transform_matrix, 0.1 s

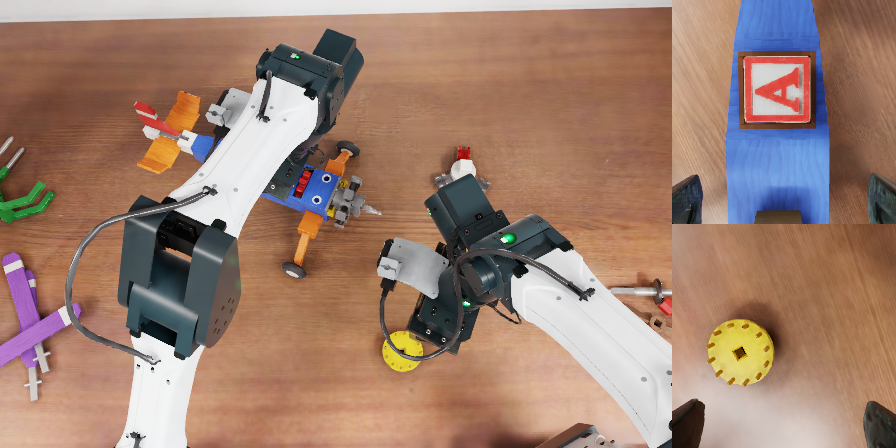R 209 -97 102, -1 29 -96, 90 -41 -13, 77. L 421 105 116, 15 34 -93, 92 -40 1, 81. Camera 24 20 904, 36 0 -93, -3 -100 -1
right matrix: 0.428 0.904 -0.009 0.209 0.866 -0.408 0.289 -0.097 0.258 -0.131 -0.957 0.102; gripper: 0.077
left matrix: 0.367 0.918 0.154 0.421 0.853 -0.398 0.339 0.105 0.372 0.007 -0.928 0.116; gripper: 0.081

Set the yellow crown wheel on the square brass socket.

right matrix: 0.297 0.955 -0.017 0.202 0.949 -0.293 0.114 -0.088 0.104 -0.050 -0.993 0.099; gripper: 0.078
left matrix: 0.367 0.918 0.153 0.421 0.853 -0.398 0.339 0.105 0.372 0.006 -0.928 0.116; gripper: 0.082
